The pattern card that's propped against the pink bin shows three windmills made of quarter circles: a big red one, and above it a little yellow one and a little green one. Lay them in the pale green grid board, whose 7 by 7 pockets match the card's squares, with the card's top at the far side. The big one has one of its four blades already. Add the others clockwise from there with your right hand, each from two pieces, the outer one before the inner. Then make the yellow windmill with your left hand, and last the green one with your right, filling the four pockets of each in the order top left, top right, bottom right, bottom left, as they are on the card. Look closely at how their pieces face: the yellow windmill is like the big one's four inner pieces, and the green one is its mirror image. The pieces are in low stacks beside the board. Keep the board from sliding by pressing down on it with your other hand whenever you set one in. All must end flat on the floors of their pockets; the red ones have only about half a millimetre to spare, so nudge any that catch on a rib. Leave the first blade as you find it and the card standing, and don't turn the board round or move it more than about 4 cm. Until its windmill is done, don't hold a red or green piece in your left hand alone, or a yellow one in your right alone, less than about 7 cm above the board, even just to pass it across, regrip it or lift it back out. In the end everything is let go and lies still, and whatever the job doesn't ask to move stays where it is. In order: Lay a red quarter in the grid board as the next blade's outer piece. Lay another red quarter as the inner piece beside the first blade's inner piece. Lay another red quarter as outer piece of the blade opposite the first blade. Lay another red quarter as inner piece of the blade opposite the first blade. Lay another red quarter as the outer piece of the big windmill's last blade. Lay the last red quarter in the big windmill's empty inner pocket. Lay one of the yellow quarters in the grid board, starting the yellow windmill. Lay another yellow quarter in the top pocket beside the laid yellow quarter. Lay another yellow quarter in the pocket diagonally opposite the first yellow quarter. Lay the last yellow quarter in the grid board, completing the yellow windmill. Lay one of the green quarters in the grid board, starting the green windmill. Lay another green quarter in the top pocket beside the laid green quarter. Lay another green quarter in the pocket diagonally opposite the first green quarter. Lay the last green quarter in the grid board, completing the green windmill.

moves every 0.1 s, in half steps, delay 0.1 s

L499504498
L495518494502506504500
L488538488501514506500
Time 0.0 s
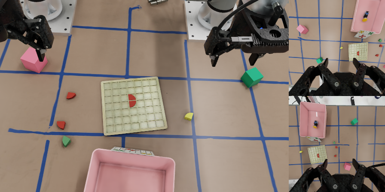C561 R444612329496600494400496501089 L562621339504600495400504495089

L480566480501524513500
L473592475501534517500
L465618472499542522500
L459640473498550525500
L452658476496558530500
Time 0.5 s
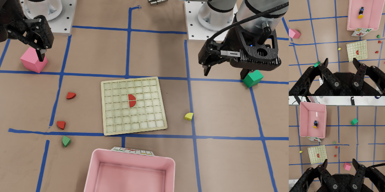C561 R444612329496600494400496501089 L558633336495600496401496511089

L447672480493564532500
L442680489488570536500
L438686499484574538500
L435684512479578540500
L434680523474578540500
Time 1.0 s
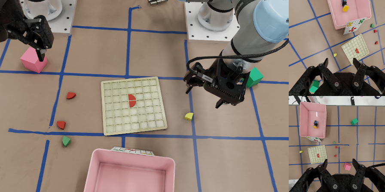C561 R444612329496600494400496501089 L550660334476597496413480545089

L433672537469578543500
L432660548464576543500
L432646559461574540500
L434628567458570539500
L436610573455566536500
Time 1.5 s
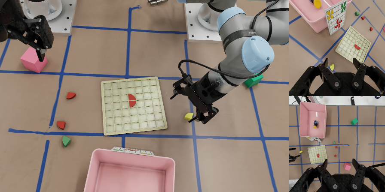C561 R444612329496600494400496501089 L539685340453588495443475579089

L440592576454562534500
L443574578455556531500
L449558576456548529500
L454544569459542525500
L462532561464534523500
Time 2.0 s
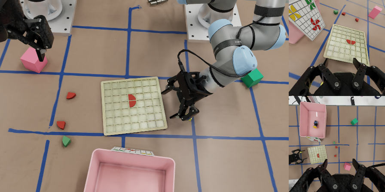C561 R444612329496600494400496501089 L531697351437577492473488596089

L470522549471526518500
L477514537479518512500
L486508522486512508500
L492504512491506504500
L496502506496504502500
